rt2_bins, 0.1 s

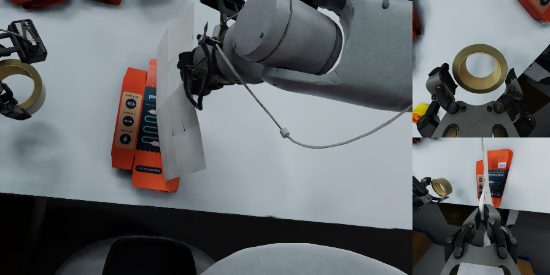R 391 94 305, 17 22 -96, -2 -97 -22, 8. L 383 387 123, 23 -35 -91, -83 -56 0, 111. Camera 132 226 874, 26 -27 -93, 7 -95 30

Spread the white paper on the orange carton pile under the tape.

0 128 149 128 131 127 128 255 128 129 128 128 128 129 77
